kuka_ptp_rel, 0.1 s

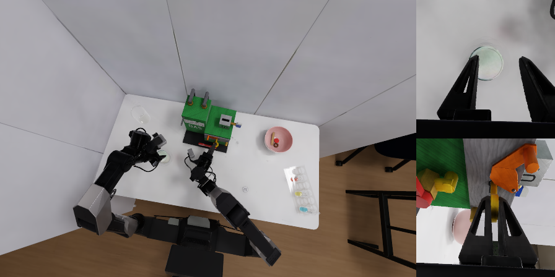R joints 53 143 -79 -67 -72 -93, 439 -16 123, 94 -33 -3, 3 2 100, 7. L joints -10 105 -88 49 -13 28, 356 228 162, 33 -29 -90, -66 -75 1, 45. Camera 235 -16 952, 27 4 -96, 16 -99 0

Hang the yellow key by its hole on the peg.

R: PTP_REL {A1 0.33, A2 -0.23, A3 0.72, A4 -0.54, A5 -0.33, A6 -0.05}
R: GRIP(0.0)
L: GRIP(44.1)
